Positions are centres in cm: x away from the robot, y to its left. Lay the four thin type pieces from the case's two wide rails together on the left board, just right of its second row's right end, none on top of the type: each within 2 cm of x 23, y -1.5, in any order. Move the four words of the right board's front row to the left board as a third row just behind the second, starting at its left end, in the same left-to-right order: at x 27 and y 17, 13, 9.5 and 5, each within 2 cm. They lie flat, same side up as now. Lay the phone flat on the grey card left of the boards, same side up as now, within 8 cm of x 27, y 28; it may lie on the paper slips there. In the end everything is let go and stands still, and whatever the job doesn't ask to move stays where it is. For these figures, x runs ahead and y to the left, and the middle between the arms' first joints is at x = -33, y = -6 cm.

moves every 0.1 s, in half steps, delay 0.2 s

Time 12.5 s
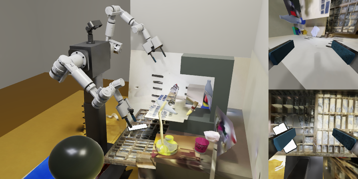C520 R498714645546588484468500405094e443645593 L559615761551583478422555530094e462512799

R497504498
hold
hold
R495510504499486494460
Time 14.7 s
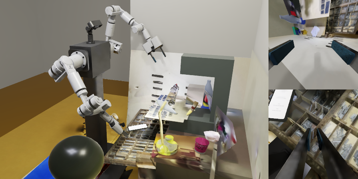C520 R488740649562577518530499405013e425649573 L559615761551583478422555530094e462512799

R499502502
R499504502
R497504500
R500504500
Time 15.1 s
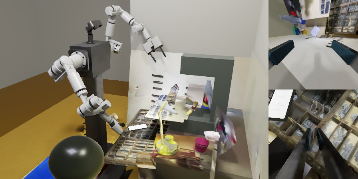C520 R487740650562577518530499405013e425650574 L559615761551583478422555530094e462512799

R500504500
R500504500
hold
R500504500
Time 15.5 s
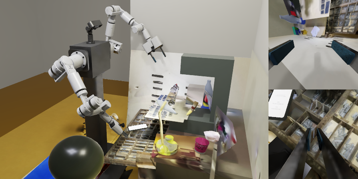C520 R487741649562577518530499405013e424650574 L559615761551583478422555530094e462512799

hold
R500502500
R500504500
hold
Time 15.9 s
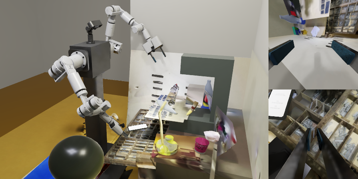C520 R487742649562577518530499405013e424651574 L559615761551583478422555530094e462512799

hold
hold
R498498499
R498496499
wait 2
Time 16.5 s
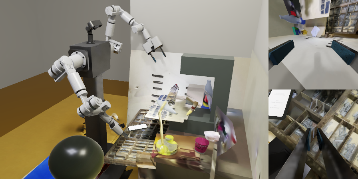C520 R487742650562576518530499405013e424651574 L559615761551583478422555530094e462512799

hold
R500502500500500500488
R500500500500500500488
hold
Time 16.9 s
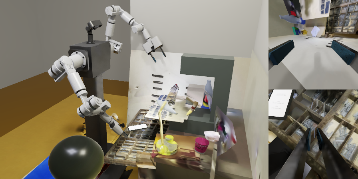C520 R487742650562576519530499405008e424651574 L559615761551583478422555530094e462512799

hold
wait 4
R500484500
R500466500
R501466498
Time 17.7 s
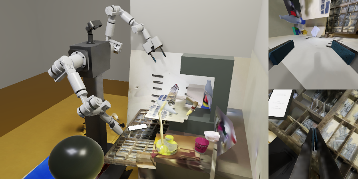C520 R487741650562576519530499405001e424650574 L559615761551583478422555530094e462512799

R501470498
R500482500
R501496498
hold
